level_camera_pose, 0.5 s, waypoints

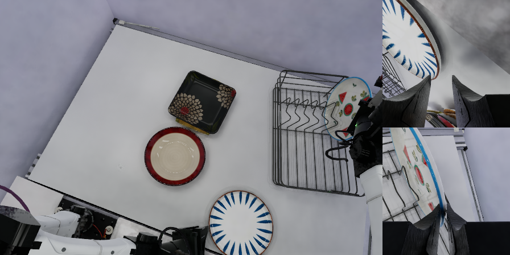R 482 578 221, 60 52 61, 80 -31 -52, 7. L 28 727 -72, 58 81 3, -81 58 -3, 30. Camera 774, 0 94 33, 100 0 0
R621644305560552561580469448007 L507682232558581503419558497030

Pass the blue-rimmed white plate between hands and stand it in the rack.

R620648306558554561581472448026
